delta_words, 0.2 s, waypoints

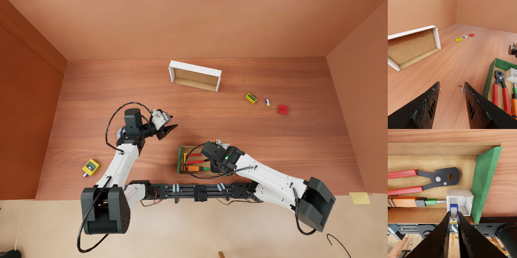R 117 808 69, -1 100 -2, 100 1 -4, 13. L -97 732 264, 78 43 46, 51 0 -86, 44. Camera 878, 0 95 30, 100 0 0

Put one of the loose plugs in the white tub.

R right 5 down 14 near 4 tipnear 1 tipright 1 close 13 L right 0 tipaway 1 close 1
